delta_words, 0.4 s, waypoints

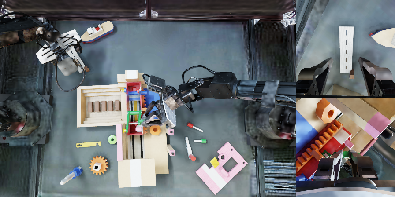R -7 579 -2, -80 41 -43, 0 -73 -68, 13. L -294 648 243, 2 100 -2, 83 -1 55, 56. Camera 699, 0 99 12, 100 0 0

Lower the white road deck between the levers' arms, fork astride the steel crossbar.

R right 2 down 1 away 7 tipnear 6 cw 1 tipleft 1 close 13 L right 0 tipaway 0
